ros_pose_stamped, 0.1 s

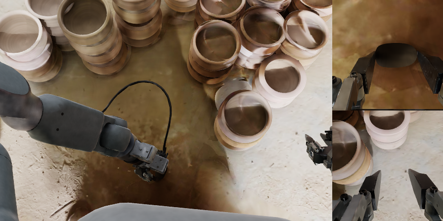R 358 -332 254, 60 10 -79, 17 -99 0, 38. L 269 54 11, -12 -42 -90, -96 28 0, 53. Camera 100 20 1197, 29 3 -96, 10 -100 0
right_pose: {position: {x: 0.3576, y: -0.3318, z: 0.2536}, orientation: {x: -0.943, y: -0.080, z: -0.323, w: 0.027}}
right_gripper: {position: 0.0382}
left_pose: {position: {x: 0.2688, y: 0.0539, z: 0.0112}, orientation: {x: 0.583, y: -0.781, z: 0.135, w: 0.178}}
left_gripper: {position: 0.0529}

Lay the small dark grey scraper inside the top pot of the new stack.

right_pose: {position: {x: 0.3576, y: -0.3318, z: 0.2536}, orientation: {x: -0.943, y: -0.079, z: -0.323, w: 0.027}}
right_gripper: {position: 0.0385}
left_pose: {position: {x: 0.2703, y: 0.0539, z: 0.0311}, orientation: {x: 0.583, y: -0.781, z: 0.135, w: 0.178}}
left_gripper: {position: 0.0404}
